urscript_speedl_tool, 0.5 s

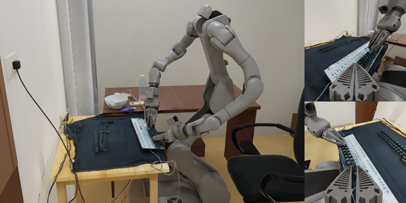R -18 813 1808, -11 82 -56, -98 1 21, 14. L 16 831 1658, -69 46 56, 63 1 78, 0. Camera 874, 0 34 94, 100 0 0

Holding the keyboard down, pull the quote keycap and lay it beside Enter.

speedl(in_tool([0.015, 0.011, -0.016, 0.00, 0.00, 0.00]), a=5) # right
rq_move(239) # right
speedl(in_tool([0.008, -0.001, 0.001, 0.00, 0.01, 0.01]), a=5) # left
rq_move(255) # left
